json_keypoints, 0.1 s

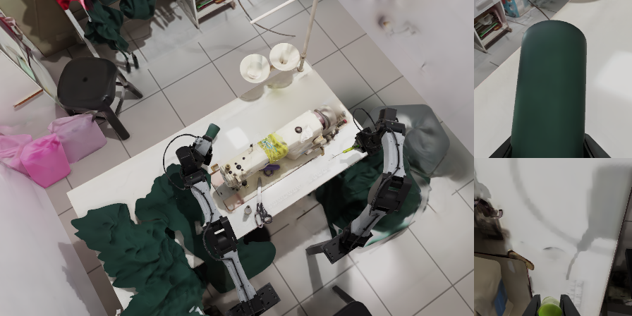R 294 -461 116, 25 20 -95, -97 3 -24, 12. L 652 39 67, 54 -70 -47, -82 -57 -9, 37. Camera 153 208 1535, 24 -16 -96, -54 -84 0
{"right": {"points": [264.0, -485.9, 229.3, 308.8, -461.9, 119.4, 278.2, -461.0, 111.7]}, "left": {"points": [587.3, 123.2, 123.1, 628.9, 23.1, 64.5, 675.2, 55.4, 69.4]}}

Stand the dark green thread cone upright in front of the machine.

{"right": {"points": [248.2, -484.3, 187.6, 291.3, -439.0, 84.7, 272.6, -431.8, 82.0]}, "left": {"points": [587.6, 122.1, 120.2, 632.7, 24.9, 61.4, 670.8, 51.5, 65.1]}}
